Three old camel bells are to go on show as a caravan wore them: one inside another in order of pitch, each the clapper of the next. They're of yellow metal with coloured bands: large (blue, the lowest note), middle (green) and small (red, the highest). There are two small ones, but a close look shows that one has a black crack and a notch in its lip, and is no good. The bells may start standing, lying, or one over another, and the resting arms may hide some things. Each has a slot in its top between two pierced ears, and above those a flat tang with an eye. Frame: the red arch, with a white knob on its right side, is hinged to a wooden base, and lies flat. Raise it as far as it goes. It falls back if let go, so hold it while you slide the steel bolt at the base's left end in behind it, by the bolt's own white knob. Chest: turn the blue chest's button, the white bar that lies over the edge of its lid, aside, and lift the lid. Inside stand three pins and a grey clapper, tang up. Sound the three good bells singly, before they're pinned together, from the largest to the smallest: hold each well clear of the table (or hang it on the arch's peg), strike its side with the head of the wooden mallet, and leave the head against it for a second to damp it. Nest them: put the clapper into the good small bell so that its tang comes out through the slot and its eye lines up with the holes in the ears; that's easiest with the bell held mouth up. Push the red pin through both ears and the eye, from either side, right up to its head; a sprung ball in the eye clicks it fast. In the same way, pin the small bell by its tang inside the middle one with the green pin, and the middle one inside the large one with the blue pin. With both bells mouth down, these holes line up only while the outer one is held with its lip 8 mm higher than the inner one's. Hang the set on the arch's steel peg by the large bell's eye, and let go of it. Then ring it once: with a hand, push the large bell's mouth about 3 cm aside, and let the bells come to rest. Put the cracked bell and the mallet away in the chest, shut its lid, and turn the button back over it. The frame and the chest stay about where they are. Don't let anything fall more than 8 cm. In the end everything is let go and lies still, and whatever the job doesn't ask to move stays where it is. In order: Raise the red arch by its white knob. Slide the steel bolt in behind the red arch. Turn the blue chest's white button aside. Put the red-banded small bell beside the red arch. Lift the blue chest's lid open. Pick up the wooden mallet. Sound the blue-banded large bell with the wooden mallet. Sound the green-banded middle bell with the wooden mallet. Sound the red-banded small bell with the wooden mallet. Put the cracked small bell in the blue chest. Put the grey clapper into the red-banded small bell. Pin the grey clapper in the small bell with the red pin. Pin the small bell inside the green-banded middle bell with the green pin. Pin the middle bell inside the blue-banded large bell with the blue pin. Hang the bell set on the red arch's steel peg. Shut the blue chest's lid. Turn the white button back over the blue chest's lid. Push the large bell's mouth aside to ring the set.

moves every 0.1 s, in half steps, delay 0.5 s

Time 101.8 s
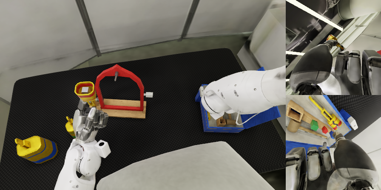C561 R587673344500597525400500500041e582558291 L465617307557419516487510599015e444652196

hold
hold
R499518498500502500482
R499534496500502500482
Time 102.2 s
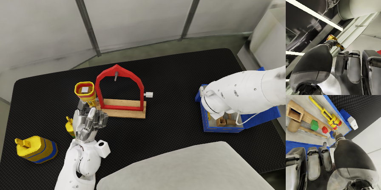C561 R587673344500597525400500500041e582558291 L465617307557419516487510599015e445652196

R500546494500502500493
R497550495e471538515
R499536496e464524509
R498520499
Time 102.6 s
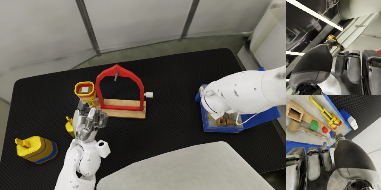C561 R587675344501597525400500501033e581560291 L465617307557419516487510599015e445652196

R500508500
hold
hold
hold
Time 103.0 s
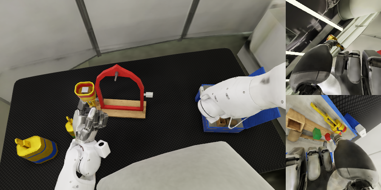C561 R586683343501597525400500502024e579566294 L465617307557419516487510599015e445652196

R499500502502500501475
R499500502502500501475
R500500500500500500489
R500500500500500500489
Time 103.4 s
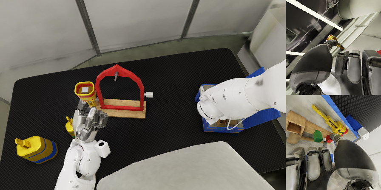C561 R587685343501597525400500502024e577567294 L465617307557419516487510599015e445652196

R500500500500500500489
hold
hold
R500482500
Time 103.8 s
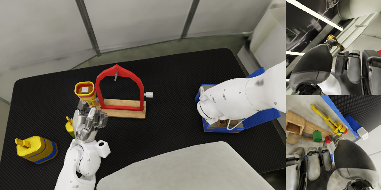C561 R586685343501597526400500502014e577566294 L465617307557419516487510599015e445652196

R500462500
R489438495499488510490
R480424491499476520490e511408459
R468436489500466531490e524418455
R457450484502456540490
R448458478503456542490
R440458478507458543490
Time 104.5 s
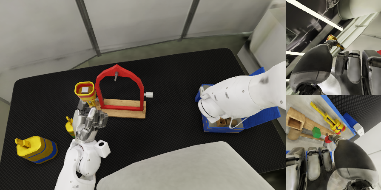C561 R585677342497597525400497498014e579560291 L465617307557419516487510599015e445652196

R432456476511460546490
R428452475513464547490
R420452473516466548490
R413450471520468549490
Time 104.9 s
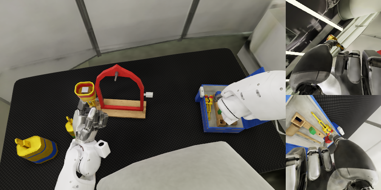C561 R576665338464591520410471468014e589546282 L465617307557419516487510599015e445652196

R405448467522470549490
R401446466524472550490
R401446466525478548490
R399446467525482546490
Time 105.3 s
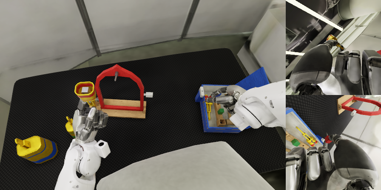C561 R560655332430570512438448441014e603544275 L465617307557419516487510599015e445652196

R401446468528486543490e545588516
R401446466529488541490e536598520
R404444471527492540490
R403444468528494536490
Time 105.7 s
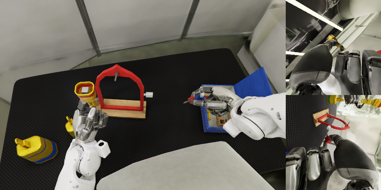C561 R539642325408538505473445421014e613553275 L465617307557419516487510599015e445652196

R403442468531496533490e499626520
R408442472531500531490
R408440472532502527490
R405438467533502523490
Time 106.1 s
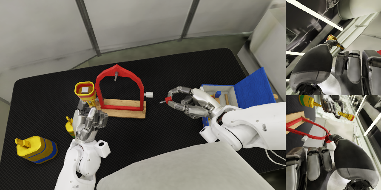C561 R517629318400507500497459409014e618571279 L465617307557419516487510599015e445652196

R415456476525502517490
R426470483516500510490
R449486491507500504490
R470500494e487558486
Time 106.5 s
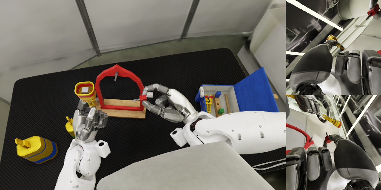C561 R496615311401484498505484401014e613593285 L465617307557419516487510599015e445652196

R489506501
hold
hold
hold
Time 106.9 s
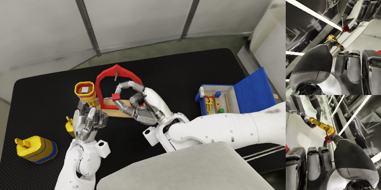C561 R481607307403475495505499400014e602605289 L465617307557419516487510599015e445652196

hold
R496500499
R490500497500502500490
R486500498500504500490e494544484
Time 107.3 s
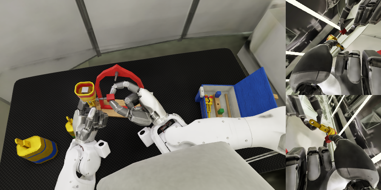C561 R479608308403475496505499400014e601612287 L465617307557419516487510599015e445652196

R484504500499504498490
R482504499
R484500498
R488500499
R492500500e495522488
Re499520489
